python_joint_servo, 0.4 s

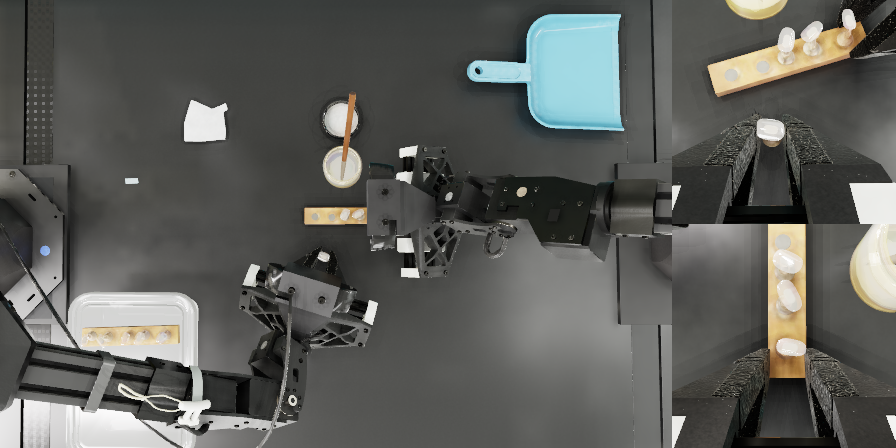R joints -7 9 41 18 10 -24, 36 -57 14, 0 54 -84, 100 0 0, 20. L joints -22 28 11 -128 -68 57, -16 21 43, 70 -23 -68, -30 -95 0, 9. Camera 1 -4 778, 3 1 -100, -1 -100 -1
right.servo_j([-0.118, 0.151, 0.712, 0.313, 0.172, -0.413])
right.gripper.move(0.020)
left.servo_j([-0.383, 0.483, 0.192, -2.226, -1.184, 0.999])
left.gripper.move(0.009)

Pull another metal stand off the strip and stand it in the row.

right.gripper.move(0.000)
left.servo_j([-0.404, 0.608, 0.014, -2.334, -1.353, 0.911])
left.gripper.move(0.003)
